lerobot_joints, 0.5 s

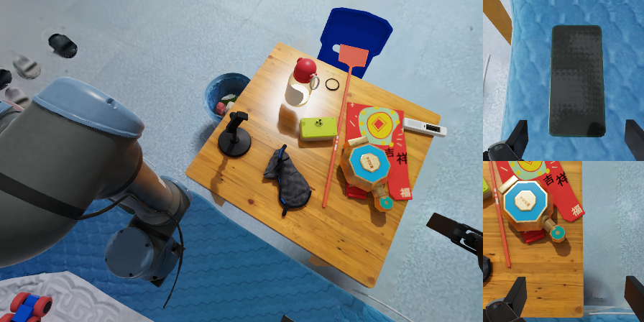R joints -72 -55 -113 -77 83 15, 373 -305 328, 43 0 -90, 2 -100 0, 88. L joints 5 -89 -128 -78 91 182, 101 550 6, 1 -42 -91, -100 -3 0, 88. Camera 128 6 811, 31 19 -93, 52 -85 0
{"right_j1.pos": -72.0, "right_j2.pos": -54.9, "right_j3.pos": -113.2, "right_j4.pos": -77.5, "right_j5.pos": 82.7, "right_j6.pos": 14.6, "right_grip.pos": 100, "left_j1.pos": 4.7, "left_j2.pos": -89.2, "left_j3.pos": -127.5, "left_j4.pos": -78.2, "left_j5.pos": 91.2, "left_j6.pos": 182.4, "left_grip.pos": 100}

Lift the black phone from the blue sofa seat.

{"right_j1.pos": -72.0, "right_j2.pos": -54.9, "right_j3.pos": -113.2, "right_j4.pos": -77.5, "right_j5.pos": 82.7, "right_j6.pos": 14.6, "right_grip.pos": 100, "left_j1.pos": 5.3, "left_j2.pos": -91.1, "left_j3.pos": -131.2, "left_j4.pos": -72.7, "left_j5.pos": 91.7, "left_j6.pos": 183.6, "left_grip.pos": 100}
